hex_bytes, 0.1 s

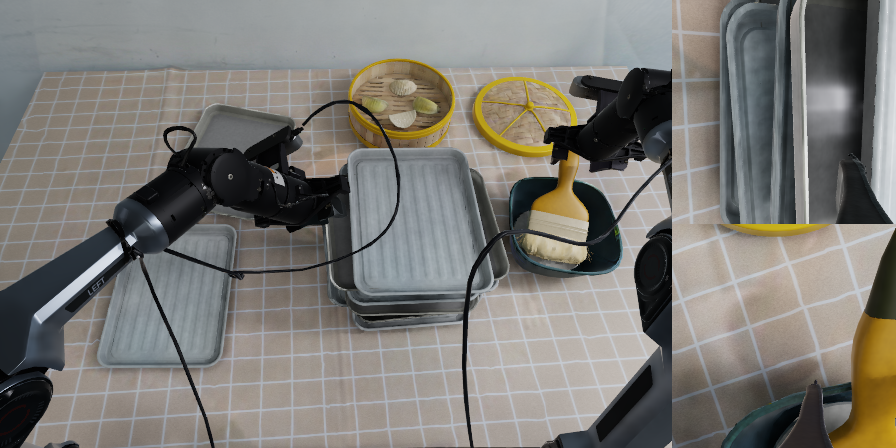R 401 598 472, 8 95 29, 97 0 -25, 58. L -8 548 338, 55 78 28, 81 -58 2, 25. Camera 727, 0 86 50, 100 0 0

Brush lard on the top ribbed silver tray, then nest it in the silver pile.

8008008008008008006E9800800800800800800C0E
